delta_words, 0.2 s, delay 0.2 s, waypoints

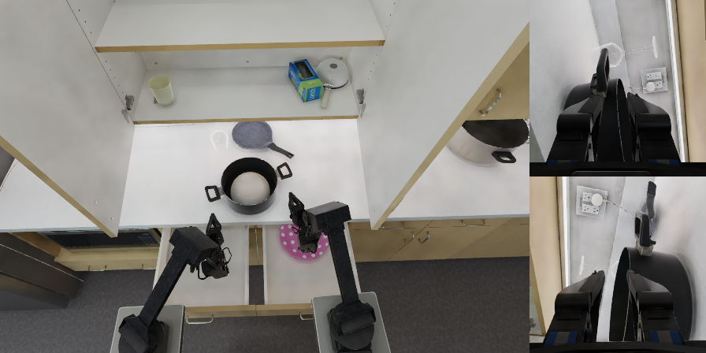R 99 1045 576, -19 2 98, 19 98 2, 22. L -211 1059 488, -26 3 96, 18 -98 8, 23. Camera 1179, -1 84 54, 100 1 0

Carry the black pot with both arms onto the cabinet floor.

R right 4 down 20 away 22 cw 1 tipleft 6 open 1 L right 7 down 14 away 9 tipaway 3 ccw 3 tipright 6 close 1
